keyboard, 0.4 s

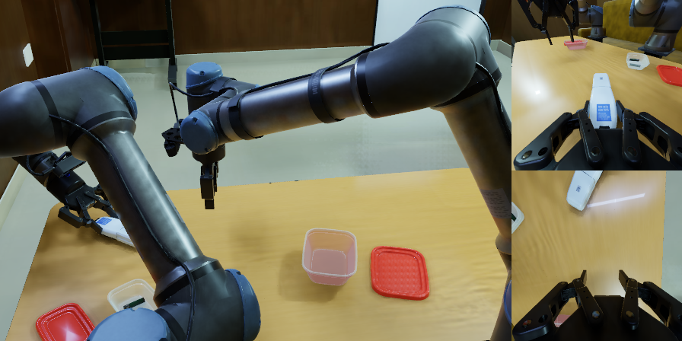R -105 675 1006, 0 100 0, 2 0 100, 66. L -358 744 1001, 76 48 -44, -50 0 -86, 53. Camera 775, 0 51 86, 100 0 0

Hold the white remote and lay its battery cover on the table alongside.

R> a64 f25 w2 x1 L> d45 f8 w11 q22 x39
